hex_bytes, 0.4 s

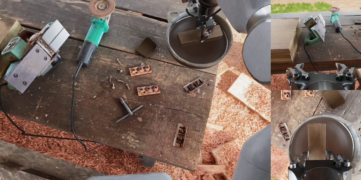R 230 723 527, 9 100 2, -23 0 97, 46. L -484 716 161, 27 59 76, 94 1 -34, 88. Camera 861, 0 92 40, 100 0 0

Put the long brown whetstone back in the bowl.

7BF912C4080D7FD7FEA23800800800800800800000
